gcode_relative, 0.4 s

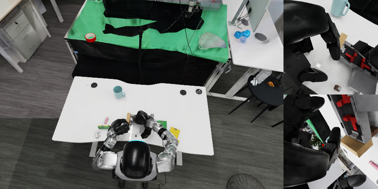R 354 -5 80, 54 -7 -84, 7 100 -4, 49, tips -11 54 133, -11 114 131, -48 45 63. L 257 89 107, -6 -62 -78, -100 7 3, 35, tips 5 -67 132, 5 -107 131, -40 -46 63. Camera -133 -16 1255, 51 1 -86, 5 -100 2

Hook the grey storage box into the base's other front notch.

T1 G91 G1 X-45.8 Y-16.2 Z11.4 A-2.0 B-1.5 C-0.2 S89.6
T1 M100 (thumb) -2.2 -14.1 -0.2
T1 M100 (index) -3.0 12.1 0.1
T2 G91 G1 X0.0 Y0.0 Z0.0 A0.0 B0.0 C0.0 S40.0
